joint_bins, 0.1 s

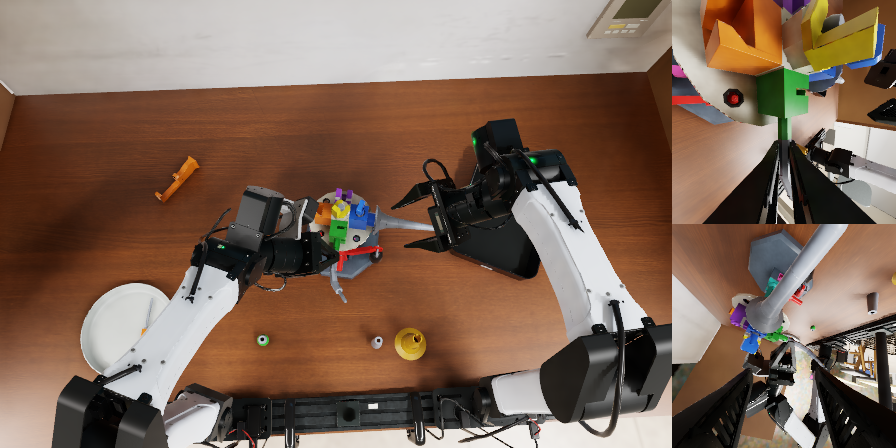R joints 5 92 80 -72 -48 74, 288 -98 228, 1 75 -66, -91 -26 -31, 64. L joints -22 80 51 -29 38 -30, 260 27 158, 13 -74 -66, -12 -68 73, 11. Camera 30 31 903, 37 -2 -93, -5 -100 0

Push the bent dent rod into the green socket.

128 128 128 128 128 128 175 128 128 128 128 128 128 0
